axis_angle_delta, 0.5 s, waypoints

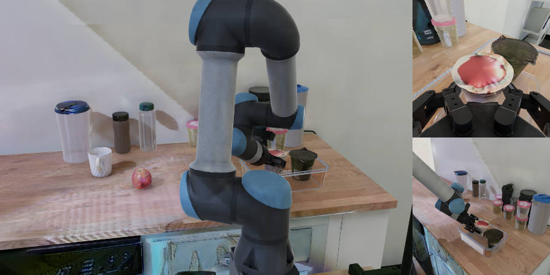R 454 -181 71, 54 -65 -53, -77 -64 1, 69. Camera -929 338 710, 92 -19 -35, -20 -98 0

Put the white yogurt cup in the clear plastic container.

position: 0.2 -0.2 -2.0; rotation: 0.77 0.64 -0.02 4.3; gripper: 3.0
